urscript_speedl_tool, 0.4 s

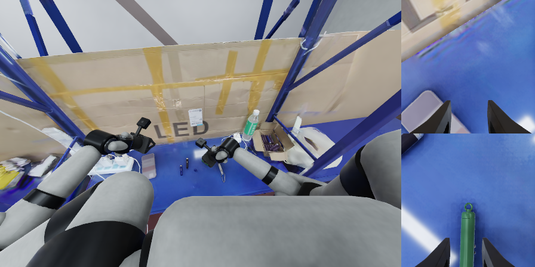R 26 607 384, -36 88 31, 63 -1 78, 23. L -245 477 395, 28 77 58, 91 -1 -42, 26. Base. Camera 652, 0 72 70, 100 1 0

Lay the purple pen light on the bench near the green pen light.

speedl(in_tool([-0.058, 0.056, -0.131, -0.17, 0.09, -0.23]), a=5) # right
rq_move(171) # right
speedl(in_tool([0.000, 0.000, 0.000, 0.00, 0.00, 0.00]), a=5) # left
rq_move(182) # left
set_base([0.000, 0.000, 0.000])
